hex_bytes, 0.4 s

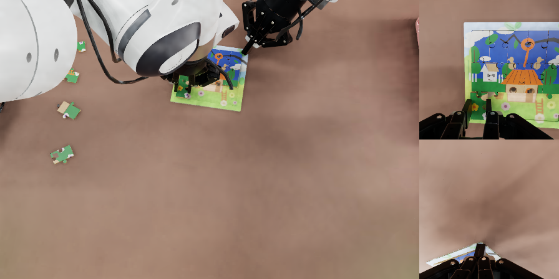R 92 847 502, -45 83 -34, 70 10 -71, 0. L -44 844 413, -9 100 1, 99 9 -14, 23. Camera 866, 1 94 33, 100 -1 0

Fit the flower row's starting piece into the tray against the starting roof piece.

8008008007FC804807FEA8078047FF800800800DA4
